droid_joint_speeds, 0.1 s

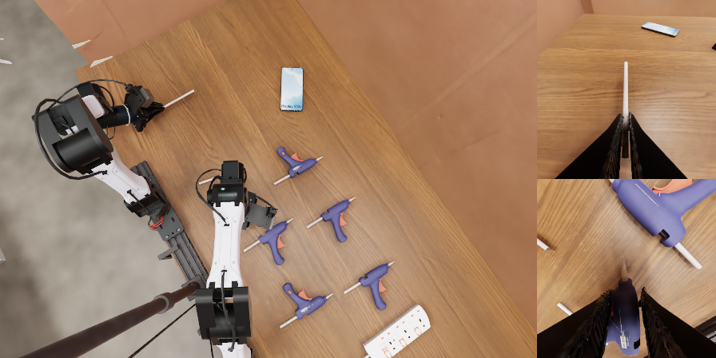R joints 61 125 99 -69 5 110, 216 98 53, 7 -9 -99, -74 -67 1, 31. L joints 87 103 47 -30 57 83, 152 522 54, 83 0 -55, 2 -100 3, 6. Camera 218 -18 999, 11 17 -98, 85 -52 1

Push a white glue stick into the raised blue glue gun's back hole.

[-0.26, -0.65, -0.64, 0.46, -0.02, -0.22, 1.00, -0.04, -0.49, -0.19, -0.39, 0.02, 0.21, 1.00]
